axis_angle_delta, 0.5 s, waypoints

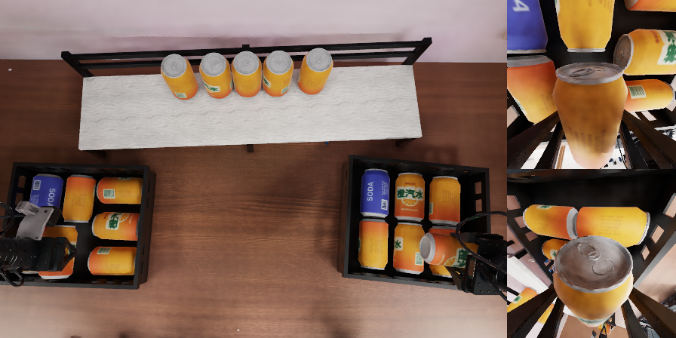R 268 -409 139, 29 24 -93, -96 10 -28, 65. L 249 440 95, -5 -12 -99, 0 -99 12, 66. Camera 297 -4 849, 19 2 -98, 1 -100 -1

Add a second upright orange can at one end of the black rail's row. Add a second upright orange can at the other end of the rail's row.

right position: 0.7 0.1 0.2; rotation: -0.61 -0.67 0.42 2.2; gripper: 2.5
left position: 1.1 0.1 1.8; rotation: 0.31 -0.94 -0.12 3.9; gripper: 2.4
